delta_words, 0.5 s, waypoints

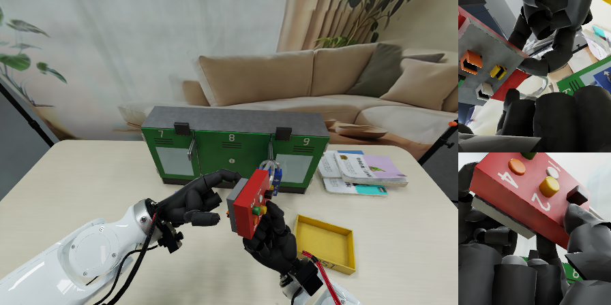R 55 337 207, -1 -85 52, 89 -24 -38, 22, tips -5 -137 189, -3 -165 188, -20 -127 109, -5 -129 101, 11 -124 92. L 4 331 189, 88 -24 -41, 46 22 86, 80, tips -55 84 192, -48 177 194, -34 122 110, -15 126 104, -3 128 97. Camera 613, -1 70 71, 100 1 0

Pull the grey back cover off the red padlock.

R right 0 close 22t499500500i500500500 L right 10 up 8 near 4 tipaway 0 close 69t516516502i512489497
